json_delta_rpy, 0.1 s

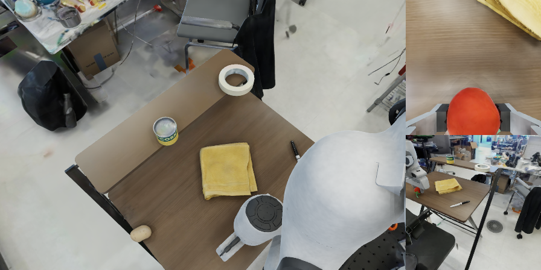R 349 177 29, 0 0 -100, 0 -100 0, 48. Camera 349 324 812, 36 -29 -89, -64 -77 -1

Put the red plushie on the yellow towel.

{"arm": {"grip": 0.53}}
